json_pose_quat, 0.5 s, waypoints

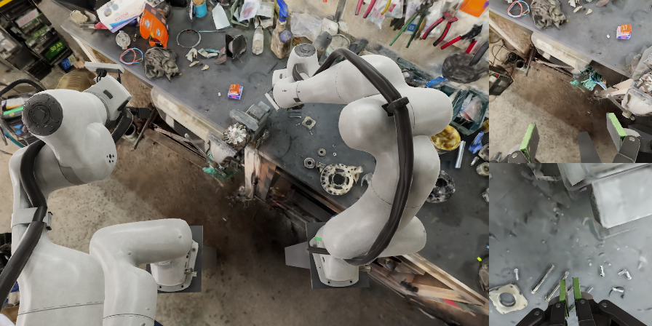R 571 -172 45, 0 0 -100, 79 61 0, 10. L 354 354 401, 50 -1 -87, -2 -100 0, 87. Camera -45 32 1088, 33 0 -94, -3 -100 -1
{"right": {"position": [0.571, -0.172, 0.045], "rotation": [0.003, -0.441, -0.898, -0.001], "gripper": 0.010}, "left": {"position": [0.354, 0.354, 0.401], "rotation": [0.001, 0.967, -0.010, 0.256], "gripper": 0.087}}

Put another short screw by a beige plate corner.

{"right": {"position": [0.615, -0.144, 0.044], "rotation": [0.003, -0.393, -0.920, 0.000]}}
